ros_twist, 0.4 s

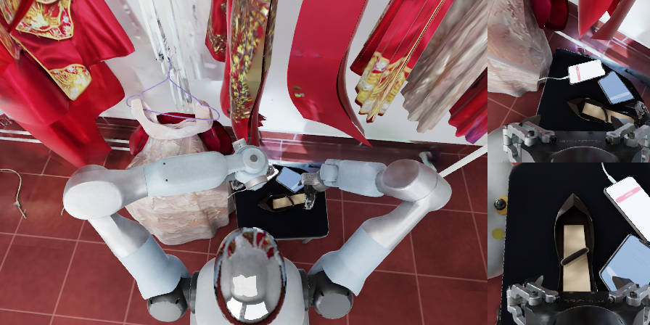R 379 -236 522, 0 25 -97, 100 1 0, 103. L 353 -24 812, 22 -6 -97, 34 -93 13, 103. Camera 2 5 1747, 41 0 -91, -2 -100 -1

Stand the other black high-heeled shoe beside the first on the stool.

right_twist: {linear: {x: 0.024, y: -0.066, z: 0.058}, angular: {x: 0.34, y: 0.01, z: -0.62}}
right_gripper: {position: 0.104}
left_twist: {linear: {x: 0.000, y: 0.000, z: 0.000}, angular: {x: 0.00, y: 0.00, z: 0.00}}
left_gripper: {position: 0.104}
